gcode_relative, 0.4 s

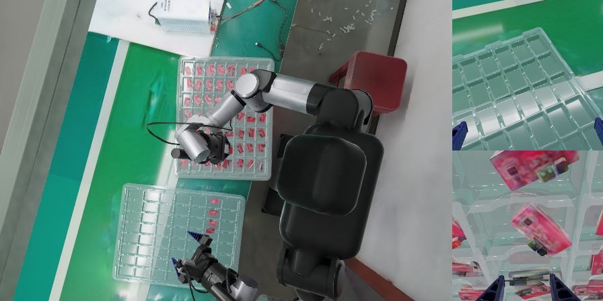R 276 -58 44, -35 -6 -93, 18 -98 -1, 37. L 343 314 229, 79 -23 -56, -26 -96 1, 103. Camera 262 7 1360, 1 -4 -100, -97 -25 0

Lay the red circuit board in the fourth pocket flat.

T1 G91 G1 X0.6 Y0.0 Z0.7 A-0.1 B0.2 C0.0 S28.5
